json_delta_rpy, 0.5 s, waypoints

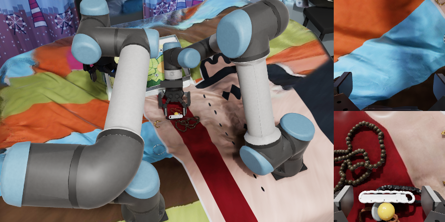R 368 15 17, -54 13 -83, 43 90 -13, 69. L 334 284 325, 1 1 -100, -64 -77 -2, 85. Camera -489 377 1104, 61 -23 -76, -35 -94 0

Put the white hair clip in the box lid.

{"right": {"position": {"x": -5.6, "y": 1.4, "z": -7.0}, "rotation": {"roll": 0.0, "pitch": 0.1, "yaw": 0.0}, "grip": 0.76}, "left": {"position": {"x": 0.0, "y": 0.0, "z": -0.1}}}
